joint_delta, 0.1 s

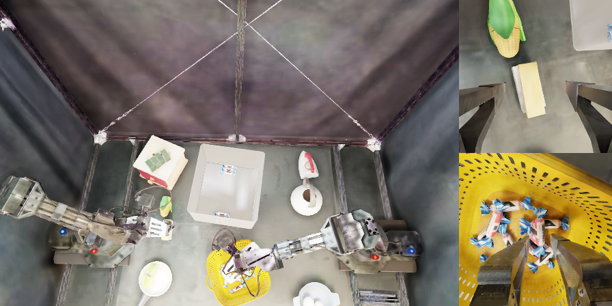R joints 13 25 5 -5 55 59, -83 -22 36, 6 8 -99, 72 -70 -1, 24. L joints -14 -32 65 38 49 -116, 44 263 86, 36 -32 -87, -21 -94 26, 62. Camera -220 12 1243, 43 1 -90, 2 -100 0

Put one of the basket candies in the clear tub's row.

R497507503500489498499
